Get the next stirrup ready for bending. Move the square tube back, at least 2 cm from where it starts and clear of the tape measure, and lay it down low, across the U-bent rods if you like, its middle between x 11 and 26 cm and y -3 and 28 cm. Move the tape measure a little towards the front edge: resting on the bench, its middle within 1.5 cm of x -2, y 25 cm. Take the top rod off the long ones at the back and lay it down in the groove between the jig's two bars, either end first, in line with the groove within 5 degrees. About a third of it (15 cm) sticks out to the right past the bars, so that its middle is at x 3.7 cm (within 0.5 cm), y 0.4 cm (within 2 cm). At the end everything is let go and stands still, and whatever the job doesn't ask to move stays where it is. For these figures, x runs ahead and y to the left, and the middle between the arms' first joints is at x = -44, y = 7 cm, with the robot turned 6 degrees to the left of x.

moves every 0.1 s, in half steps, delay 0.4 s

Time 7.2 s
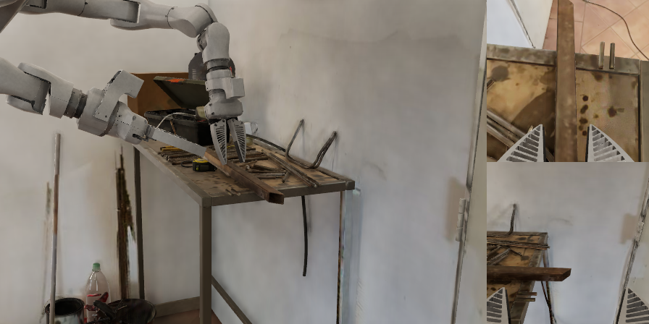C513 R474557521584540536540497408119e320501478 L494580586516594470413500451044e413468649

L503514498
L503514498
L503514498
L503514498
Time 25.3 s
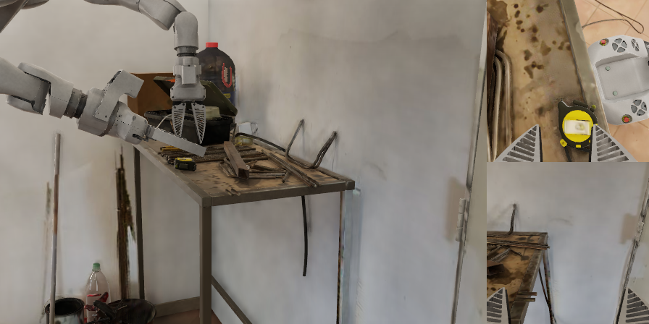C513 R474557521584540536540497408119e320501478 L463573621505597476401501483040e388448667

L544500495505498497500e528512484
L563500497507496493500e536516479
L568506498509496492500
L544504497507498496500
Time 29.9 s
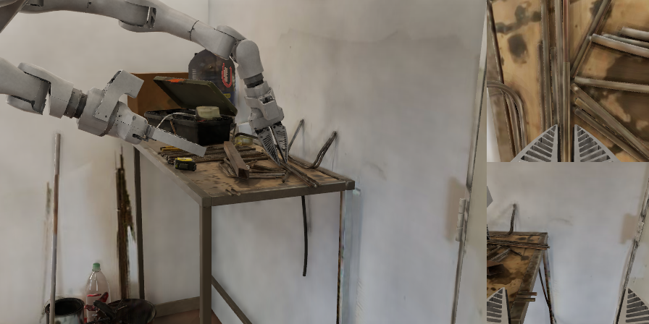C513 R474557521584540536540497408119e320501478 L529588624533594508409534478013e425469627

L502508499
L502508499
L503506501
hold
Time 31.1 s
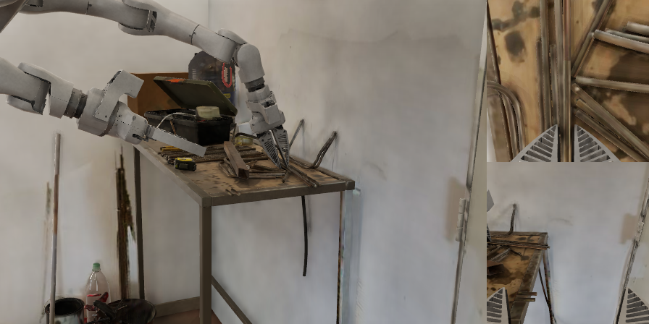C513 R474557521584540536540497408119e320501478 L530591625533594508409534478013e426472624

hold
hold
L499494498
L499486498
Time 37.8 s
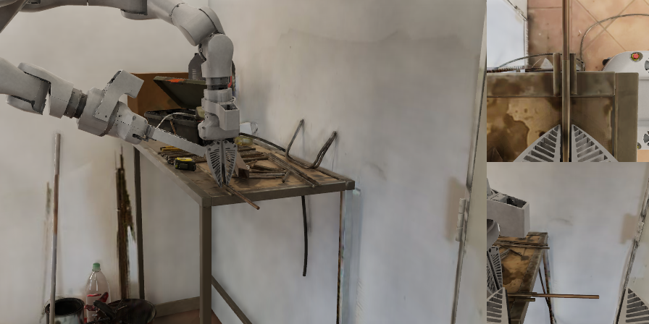C513 R474557521584540536540497408119e320501478 L487591569505600501407505463007e428462608

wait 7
L500500500500502500517
L500500500500502500517
L500500500500500500514
hold
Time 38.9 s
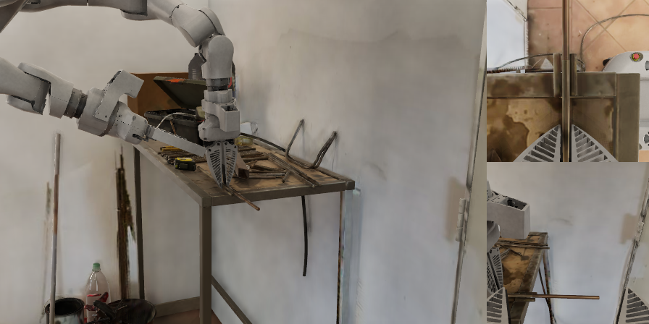C513 R474557521584540536540497408119e320501478 L487592569505600501407505463007e428462608

hold
hold
hold
L500484500
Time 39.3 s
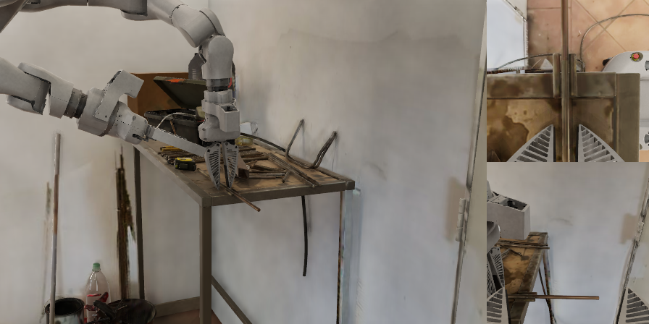C513 R474557521584540536540497408119e320501478 L487592569505600501407504463022e428462608

L500470500
L498448504
L492434506
L478420517
L463412527e479424545
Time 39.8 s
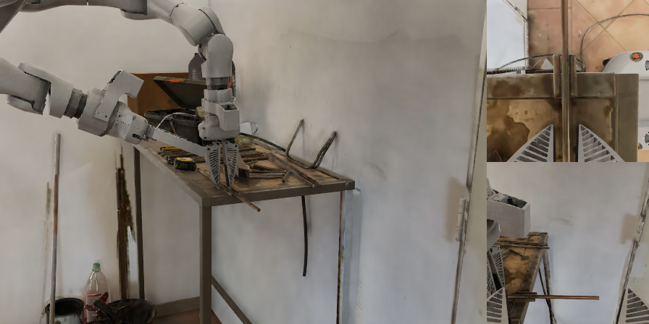C513 R474557521584540536540497408119e320501478 L488590568505600501407505463022e428461608

L464426533e476426540
L477436530
L486466519
L496488508
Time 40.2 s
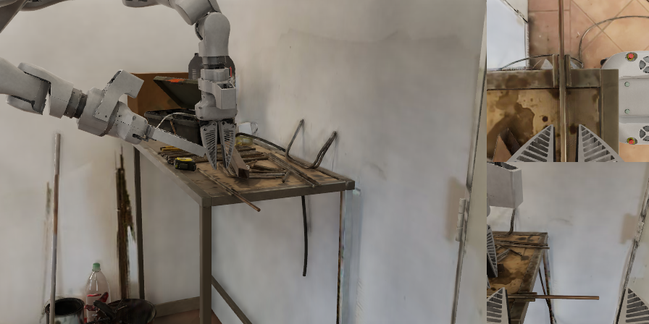C513 R474557521584540536540497408119e320501478 L484577569504600500407504464022e426452613

L496498501
L494500499
L494500499
L494500499
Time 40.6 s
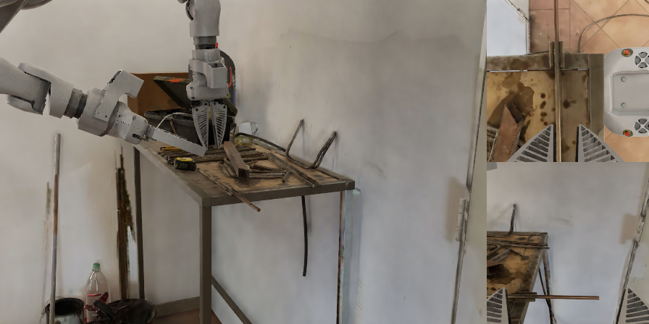C513 R474557521584540536540497408119e320501478 L480567574505600501407505463022e423443618

hold
hold
hold
hold
hold
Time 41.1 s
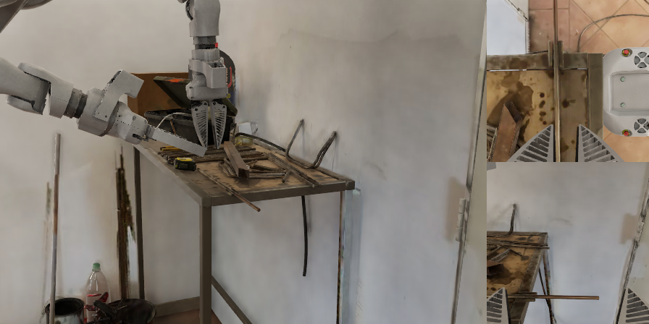C513 R474557521584540536540497408119e320501478 L479567574505600501407505463022e423443619

hold
hold
hold
hold
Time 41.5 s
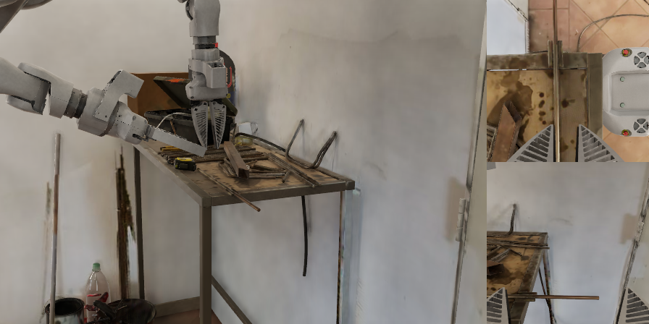C513 R474557521584540536540497408119e320501478 L479567574505600501407505463022e423443619

hold
hold
hold
hold
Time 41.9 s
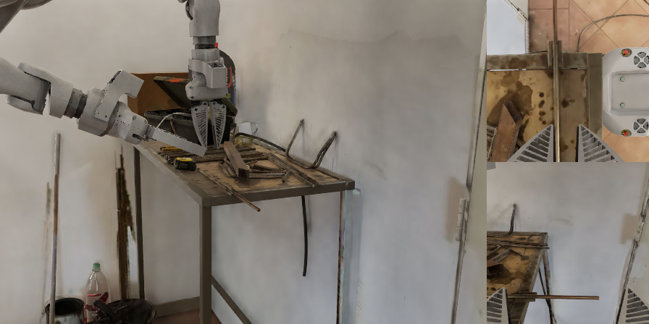C513 R474557521584540536540497408119e320501478 L479567574505600501407505463022e423443619

hold
hold
hold
hold
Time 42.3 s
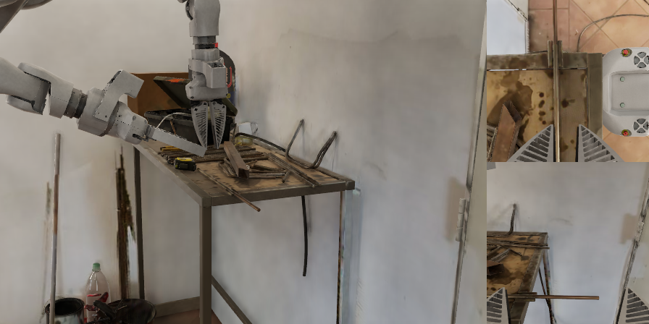C513 R474557521584540536540497408119e320501478 L479567574505600501407505463022e423443619

done
